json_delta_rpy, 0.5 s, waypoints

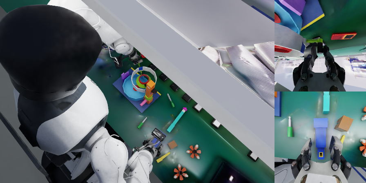R 190 -325 50, 59 7 -80, 12 -99 1, 64. L 470 97 113, 33 -18 -93, 50 87 1, 19. Camera 54 -318 1131, 24 25 -94, 71 -70 0

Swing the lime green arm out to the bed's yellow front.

{"right": {"position": {"x": 0.1, "y": -0.3, "z": 0.0}}, "left": {"position": {"x": 43.2, "y": -33.0, "z": -6.8}, "rotation": {"roll": -0.9, "pitch": 0.9, "yaw": -13.7}, "grip": 0.00}}
